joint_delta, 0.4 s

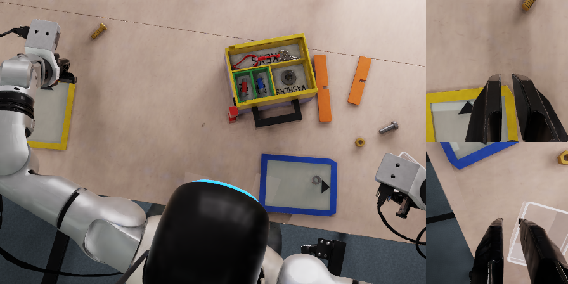R joints -65 -105 74 1 34 1 69, 215 -287 99, 3 26 -97, 99 -16 -1, 15. L joints -41 90 -43 30 -82 49 -15, 270 394 56, 46 5 -89, 14 -99 2, 11. Camera 56 7 920, 17 6 -98, 30 -95 0

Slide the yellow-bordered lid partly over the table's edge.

R500500500500500500500501 L491486483576539491453501
